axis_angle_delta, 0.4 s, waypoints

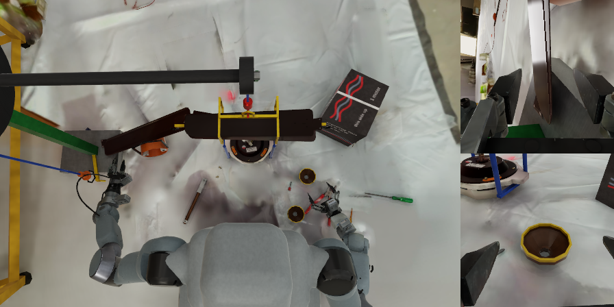R 249 -312 115, 82 41 -39, 47 -88 8, 98. L 384 626 120, 93 3 -37, -35 -28 -90, 49. Camera 127 -7 1591, 19 7 -98, 1 -100 -6

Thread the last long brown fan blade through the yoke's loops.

right position: -0.6 -0.5 -4.3; rotation: 0.90 0.20 -0.40 4.3; gripper: 10.1
left rotation: -0.74 -0.59 0.33 0.1; gripper: 5.0
